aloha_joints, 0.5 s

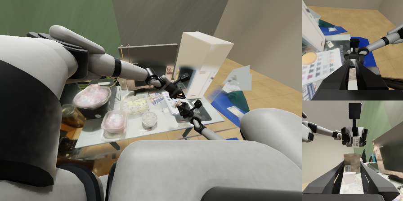R joints 7 41 -23 -92 76 -30 -92, 425 -117 206, 10 76 64, 99 -4 -10, 41. L joints -83 25 -93 -90 71 3 -32, 438 -138 265, -8 -82 -57, -99 3 10, 14. Torso joints 636. Base. Camera 62 58 620, 69 0 -72, 0 -100 0
[-1.456, 0.438, -1.618, -1.578, 1.235, 0.052, -0.565, 0.16, 0.122, 0.715, -0.402, -1.605, 1.318, -0.518, -1.607, 0.46, 0.636, 0.000, 0.000, 0.000]

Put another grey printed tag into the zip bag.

[-1.436, 0.442, -1.622, -1.574, 1.215, 0.027, -0.565, 0.13, 0.122, 0.715, -0.402, -1.605, 1.318, -0.517, -1.607, 0.40, 0.636, 0.000, 0.000, 0.000]
